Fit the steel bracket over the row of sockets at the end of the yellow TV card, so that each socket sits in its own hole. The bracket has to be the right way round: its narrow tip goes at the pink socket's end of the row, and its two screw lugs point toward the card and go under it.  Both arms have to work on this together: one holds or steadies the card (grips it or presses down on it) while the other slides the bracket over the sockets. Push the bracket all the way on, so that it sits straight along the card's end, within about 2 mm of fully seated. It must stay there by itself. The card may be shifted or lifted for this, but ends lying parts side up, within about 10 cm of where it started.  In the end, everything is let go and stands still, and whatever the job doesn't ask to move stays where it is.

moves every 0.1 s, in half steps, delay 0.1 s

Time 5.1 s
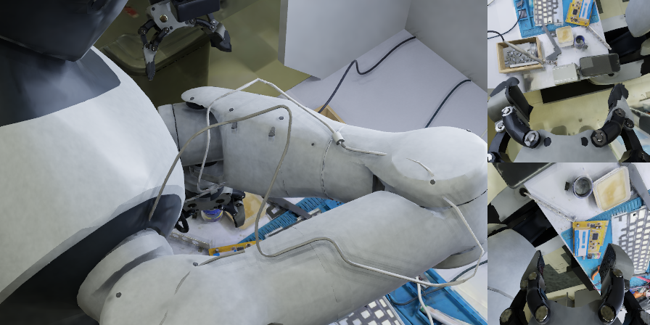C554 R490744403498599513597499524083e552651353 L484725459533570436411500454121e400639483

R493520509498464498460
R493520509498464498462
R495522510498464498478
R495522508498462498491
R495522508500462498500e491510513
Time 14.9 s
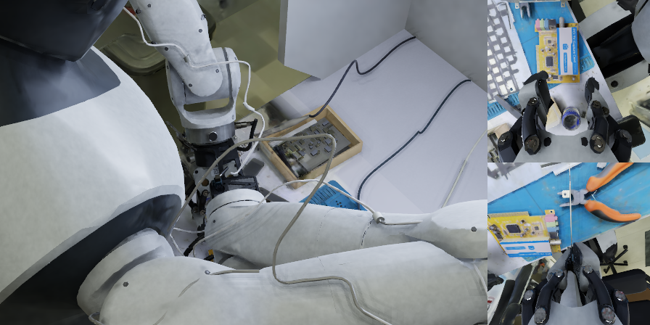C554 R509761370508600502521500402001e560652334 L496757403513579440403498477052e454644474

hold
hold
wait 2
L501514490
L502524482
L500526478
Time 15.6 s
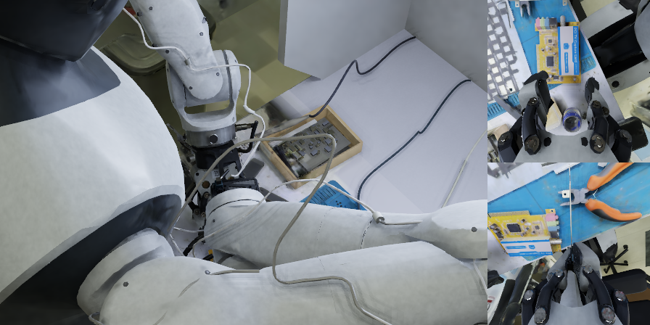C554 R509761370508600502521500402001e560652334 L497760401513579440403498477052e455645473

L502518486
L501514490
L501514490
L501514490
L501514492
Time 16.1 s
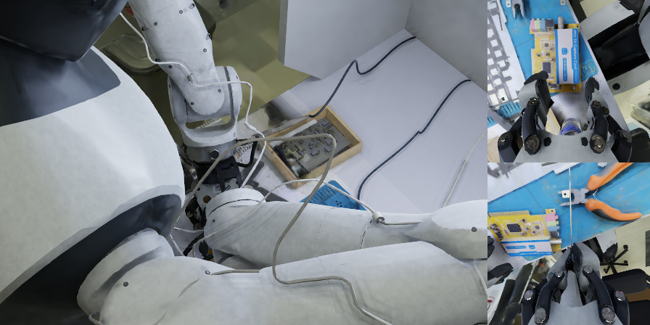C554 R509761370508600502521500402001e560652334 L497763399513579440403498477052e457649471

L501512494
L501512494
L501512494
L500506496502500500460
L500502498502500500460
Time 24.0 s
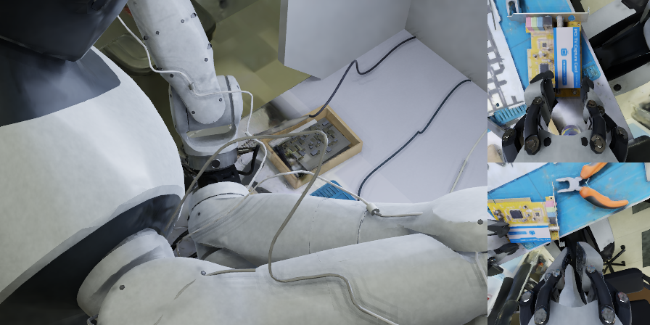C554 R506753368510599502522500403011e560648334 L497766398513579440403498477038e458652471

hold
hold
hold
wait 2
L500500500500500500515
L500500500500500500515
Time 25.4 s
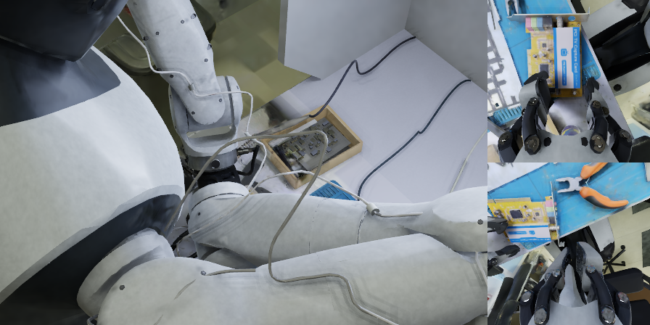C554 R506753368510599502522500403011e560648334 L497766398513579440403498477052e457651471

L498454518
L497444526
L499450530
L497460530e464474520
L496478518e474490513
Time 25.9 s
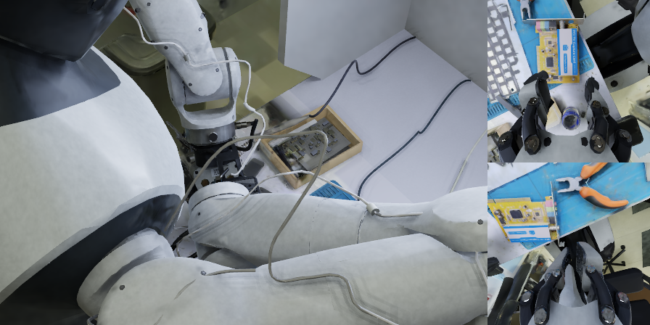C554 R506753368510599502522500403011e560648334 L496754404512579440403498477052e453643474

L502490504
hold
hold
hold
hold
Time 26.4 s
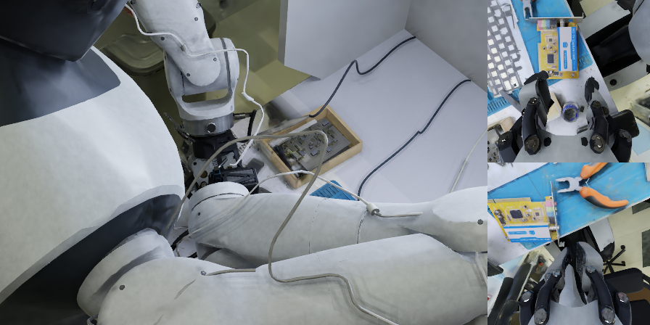C554 R506753368510599502522500403011e560648334 L496753404513579440403498477052e450642476

hold
hold
hold
hold
hold
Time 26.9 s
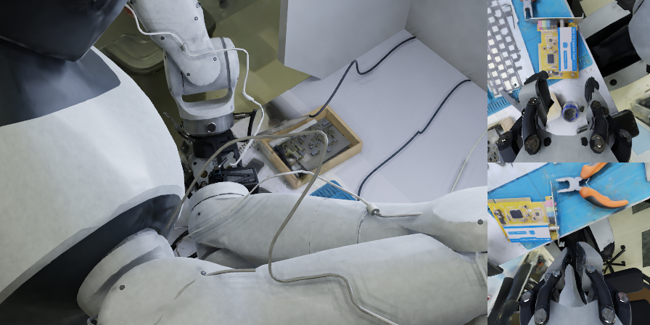C554 R506753368510599502522500403011e560648334 L496753404513579440403498477052e450642476

hold
hold
hold
hold
hold
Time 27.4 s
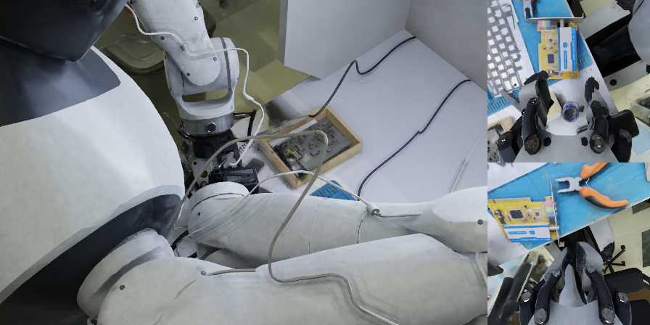C554 R506753368510599502522500403011e560648334 L496753404513579440403498477052e450642476

done
